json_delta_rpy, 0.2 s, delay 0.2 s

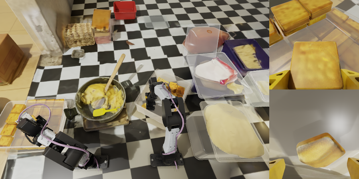R 369 -140 41, 1 23 -97, -100 1 -1, 79. L 206 573 143, 51 68 -52, 80 -60 1, 58. Camera -108 -17 967, 55 -3 -83, -3 -100 1

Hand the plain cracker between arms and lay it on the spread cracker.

{"right": {"position": {"x": 0.5, "y": 0.2, "z": -3.0}, "rotation": {"roll": -0.1, "pitch": -0.5, "yaw": -0.4}}, "left": {"position": {"x": 0.1, "y": 0.4, "z": -2.8}, "grip": 0.59}}
